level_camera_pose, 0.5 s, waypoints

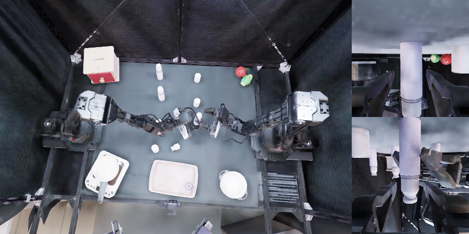R 111 913 311, -90 25 36, -37 0 -93, 44. L 111 965 311, 88 35 32, -34 -1 94, 50. Camera 1015, 0 95 32, 100 0 0
R528728328410525536463500407044 L528741328588535532466499594050

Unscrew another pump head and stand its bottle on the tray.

R527727328410524536463499407033 L528741328588535532467498594041
